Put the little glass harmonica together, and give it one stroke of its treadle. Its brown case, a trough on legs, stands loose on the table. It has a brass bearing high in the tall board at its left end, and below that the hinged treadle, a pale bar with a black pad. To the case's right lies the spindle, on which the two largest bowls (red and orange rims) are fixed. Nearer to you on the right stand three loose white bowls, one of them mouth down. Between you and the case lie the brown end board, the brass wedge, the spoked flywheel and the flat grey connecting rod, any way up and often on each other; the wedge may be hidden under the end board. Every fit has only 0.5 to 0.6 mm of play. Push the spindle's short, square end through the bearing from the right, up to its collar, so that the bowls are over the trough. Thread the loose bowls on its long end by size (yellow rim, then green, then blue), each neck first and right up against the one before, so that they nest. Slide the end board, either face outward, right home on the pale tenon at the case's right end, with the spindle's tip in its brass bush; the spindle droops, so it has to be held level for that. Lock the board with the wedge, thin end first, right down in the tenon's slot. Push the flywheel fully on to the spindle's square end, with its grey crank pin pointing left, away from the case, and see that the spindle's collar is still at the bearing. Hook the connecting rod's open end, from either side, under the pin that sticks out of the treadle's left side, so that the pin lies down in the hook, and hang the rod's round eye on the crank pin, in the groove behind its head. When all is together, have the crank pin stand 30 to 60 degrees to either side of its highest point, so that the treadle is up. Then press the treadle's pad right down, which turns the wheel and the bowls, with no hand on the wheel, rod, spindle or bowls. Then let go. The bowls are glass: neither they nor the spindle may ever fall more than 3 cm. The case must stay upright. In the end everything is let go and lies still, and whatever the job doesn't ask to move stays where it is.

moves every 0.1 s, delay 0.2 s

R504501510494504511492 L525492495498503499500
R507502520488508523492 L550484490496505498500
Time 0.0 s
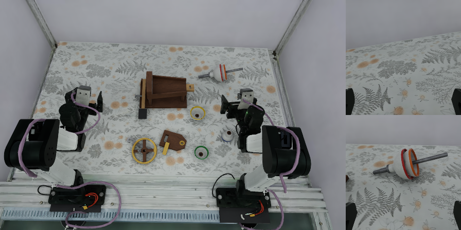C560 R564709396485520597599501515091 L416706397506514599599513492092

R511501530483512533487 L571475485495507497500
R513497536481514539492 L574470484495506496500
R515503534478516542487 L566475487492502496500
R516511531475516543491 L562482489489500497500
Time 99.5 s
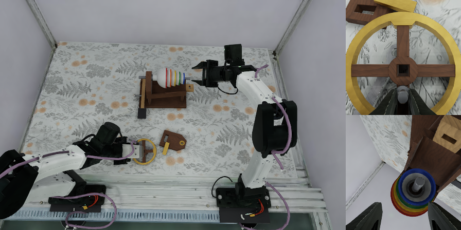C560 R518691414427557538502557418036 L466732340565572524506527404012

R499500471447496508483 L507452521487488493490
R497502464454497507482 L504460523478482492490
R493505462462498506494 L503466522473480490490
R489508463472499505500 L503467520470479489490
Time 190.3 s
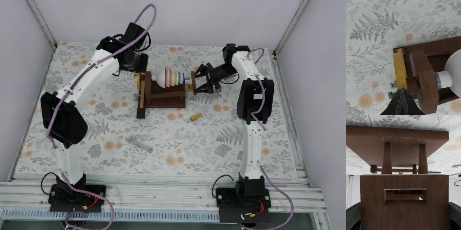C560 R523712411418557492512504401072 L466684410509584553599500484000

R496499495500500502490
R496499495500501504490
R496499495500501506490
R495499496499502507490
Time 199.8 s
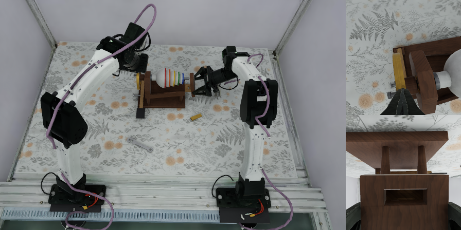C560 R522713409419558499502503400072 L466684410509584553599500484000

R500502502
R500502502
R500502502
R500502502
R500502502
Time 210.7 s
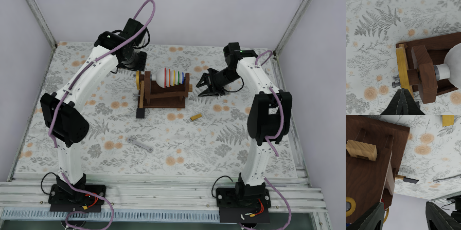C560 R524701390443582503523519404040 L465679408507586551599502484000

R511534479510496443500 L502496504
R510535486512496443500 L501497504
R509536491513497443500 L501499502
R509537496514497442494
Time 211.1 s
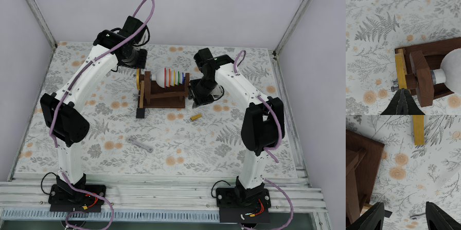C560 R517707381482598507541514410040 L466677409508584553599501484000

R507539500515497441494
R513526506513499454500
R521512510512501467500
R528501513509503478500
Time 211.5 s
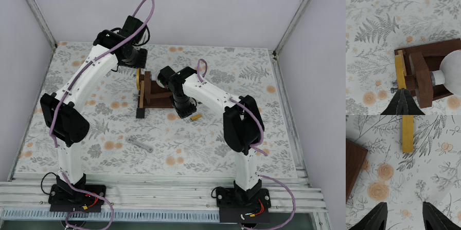C560 R510718375523596515553501415034 L466677409508584554599500484000

R528497515508503484500
R524498513506502486500
R522501512505501487500
R519501510504500488500
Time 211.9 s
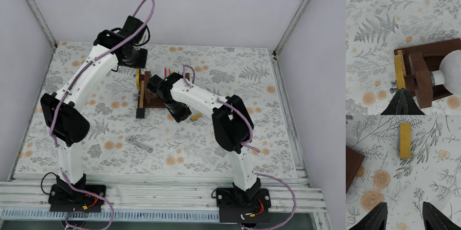C560 R512718375531593519552500414034 L466677409509584554599500484000

R514502509504500490500
R509502507503499492500
R505500505503499495500
R503498503502499498500
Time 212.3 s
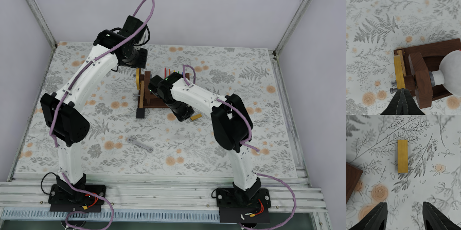C560 R516719377539590520551497414034 L466677409509584554599500484000

R501498502
R499498500
hold
hold
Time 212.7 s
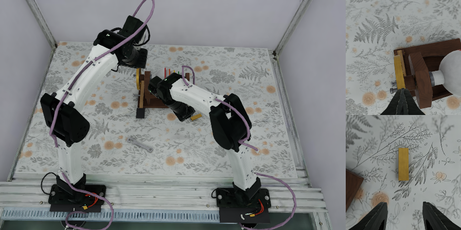C560 R517719378542588522551497414034 L466677409509584554599500483000

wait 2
R503510502
R507521505500501501500
R511531507
R513534507
R509530507
R506527507
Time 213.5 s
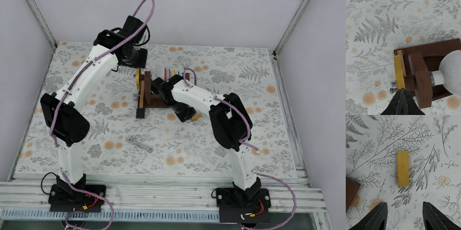C560 R520724379542588521549498413034 L466677409509584554599500483000

R504524506
R505524504
R505521502
R506521500498499498500
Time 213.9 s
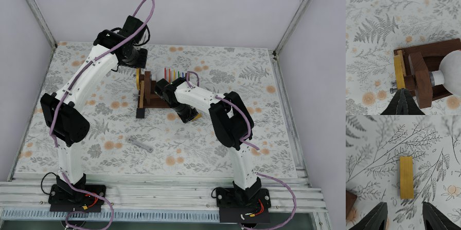C560 R521728382540589523549500413034 L466677409509584554599500483000

R506520500
R506519499498500498500
R507519499498499498500
R508519499498499498500
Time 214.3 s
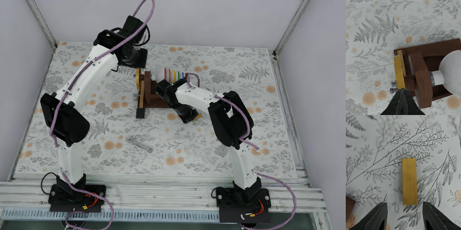C560 R522731382540589523549501413034 L466677409509584554599500483000

R507518499498499498500
R506515499498499498500
R505513499498499498500
R505512497497499498500
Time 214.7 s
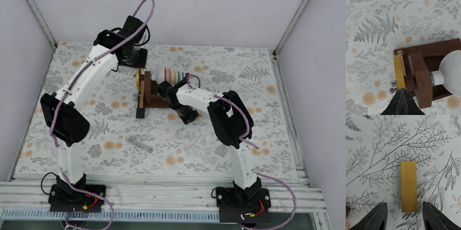C560 R523733383540589523549501413034 L466677409509584554599500483000

R505512497497499497500
R505512497497499497500
R505511497497499498500
R503507497
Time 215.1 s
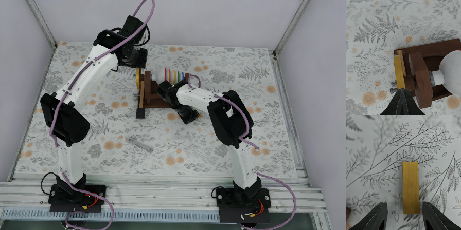C560 R523734383540589522549500413034 L466677409509584554599500483000

hold
hold
hold
R500499500501500500473
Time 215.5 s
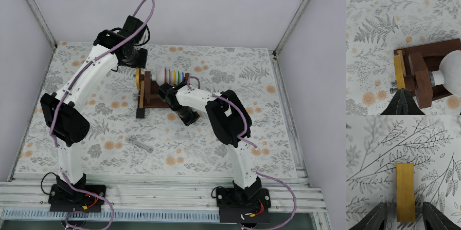C560 R524736382541589521550497413034 L466677409509584554599500483000

R500500500501500500473
R500499499500500500483
R499500500500500501493
R499499500500500501493
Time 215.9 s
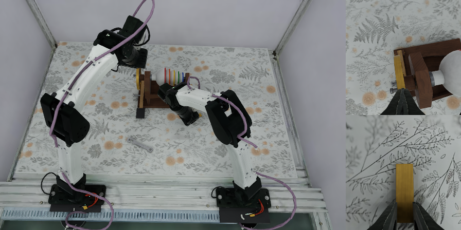C560 R524736382542588522550498413015 L466677409509584554599500483000

R499499499500500500493
R499493499
R500487500
R500474500500501502490
R501462500499501504490
R505449502497505513490
R506439506495508524490
R509435506493512534490
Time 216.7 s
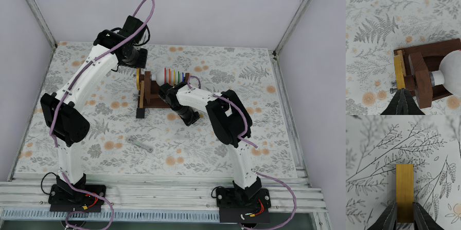C560 R525733381542589519549496413015 L466677409509584554599500483000

R510437504490513539490
R505443501488512542490
R500447500487510544490
R494451502487509546490
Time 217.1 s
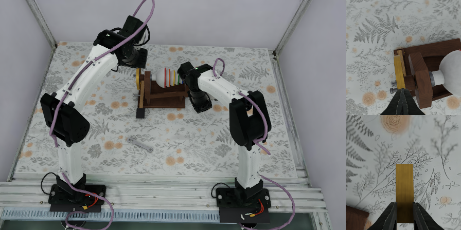C560 R533717386515598509533504406015 L466677409509584554599500483000

R491451504487509547490
R487452509488510548490
R483456513488510548490
R479467518486510548490
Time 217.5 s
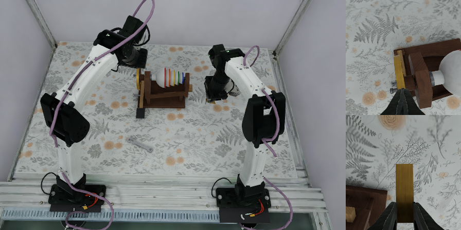C560 R538705390477597501516505401015 L466677409509584554599500483000

R476472521486510549490
R475471527487511550490
R474467530488512550490
R474464533489512549490
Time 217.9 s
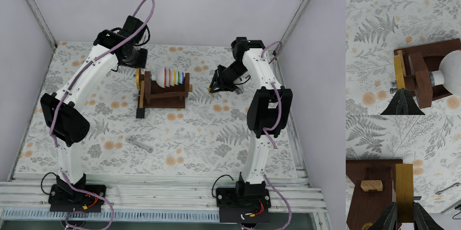C560 R538701398442581496502496400015 L466677409509584554599500483000

R474464533489512548490
R469469524491507540490
R465473516492503531490
R462477509495499522490
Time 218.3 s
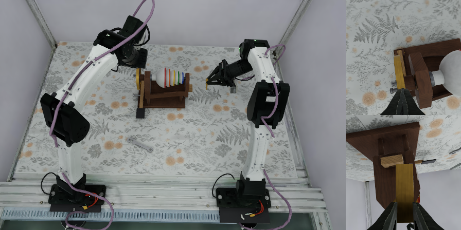C560 R534699408416555497495487401015 L466677409509584554599500483000

R462481505496497516490
R464487501497496513490
R469493500497497511490
R477498501496500510490
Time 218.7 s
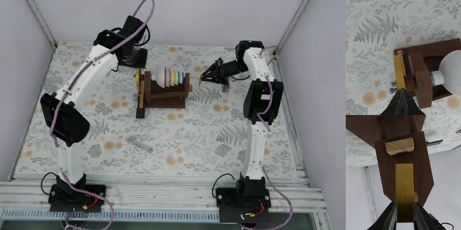C560 R527700411411546494498485401015 L466677409509584554599500483000

R482500503497501509490
R485498502497501509490
R485490502499501509490
R486487501499501509490
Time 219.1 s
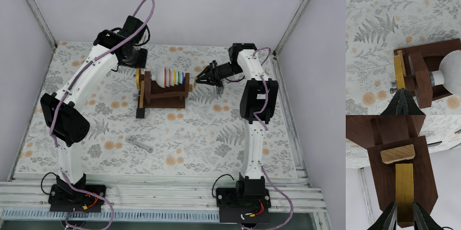C560 R524704410411545493499483401015 L466677409509584554599500483000

R487486500498501509490
R487482500498500509490
R487479500499500509490
R488480500499500508490
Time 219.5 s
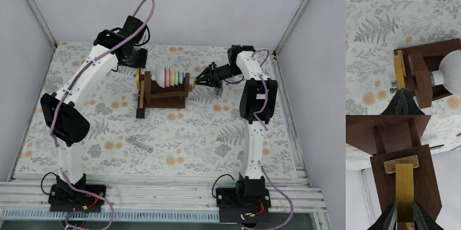C560 R524706411411544493499483402015 L466677409509584554599500483000

R490483500499500508490
R490483500499500508490
R491485500500500507490
R495492500500500504490
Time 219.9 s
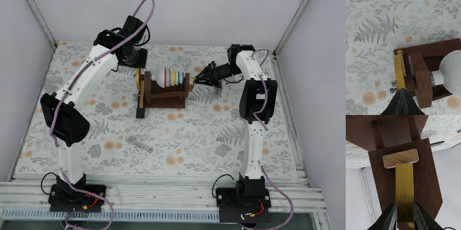C560 R522703411409541493499482402015 L466677409509584554599500483000

R502497501
R505499502
R505500501
R504501501
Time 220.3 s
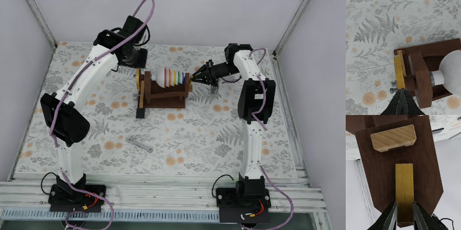C560 R520701411407537492501482402015 L466677409509584554599500483000

R503501501
R502501500
R501503500502500499490
R501505499504500498490
R500507499505500498490
R500507498506501498490
R500503499507501498490
R500499500507500498490
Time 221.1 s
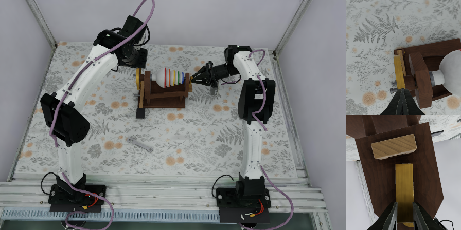C560 R520704410407537492501482402015 L466677409509584554599500483000

R500498502506500498490
R500501502505500498490
R500501501504500498490
R500501500503500498490
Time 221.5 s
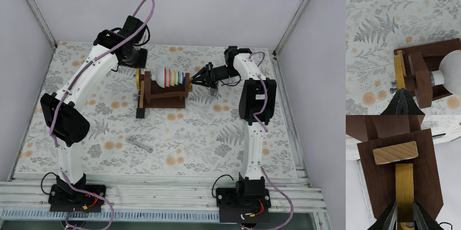C560 R520704410407537494500485401015 L466677409509584554599500483000

hold
hold
R501500498
R501499498
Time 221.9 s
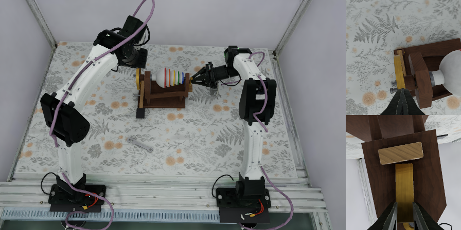C560 R520704411407537495500486401015 L466677409509584554599500483000

R501498499
hold
hold
R500503500
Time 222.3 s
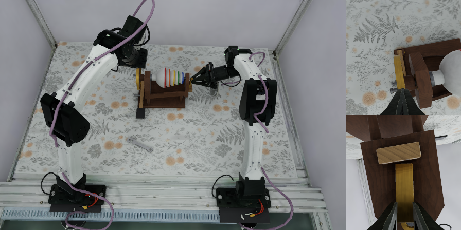C560 R520703410408538496500488401015 L466677409509584554599500483000

R500503500
R500502500
hold
hold
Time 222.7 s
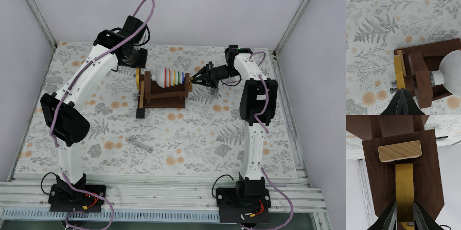C560 R520703410408539496500488401015 L466677409509584554599500483000

R499502500
R497502500499500501490
R497502500
R497503500500500502490
R498504500
R498504500
R498503500
R498503501
